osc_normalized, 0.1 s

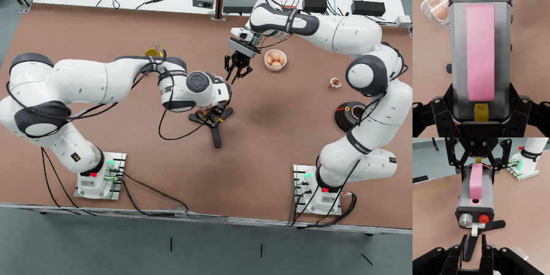R 379 -69 246, -62 36 -70, 48 88 3, 26. L 229 14 234, 23 -13 -97, -51 -86 -1, 75. Camera -302 10 1276, 36 1 -93, 6 -100 1

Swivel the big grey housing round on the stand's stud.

[0.000, 0.000, 0.000, 0.000, 0.000, 0.000, 0.41, 0.000, 0.000, 0.000, 0.000, 0.000, 0.000, 0.21]
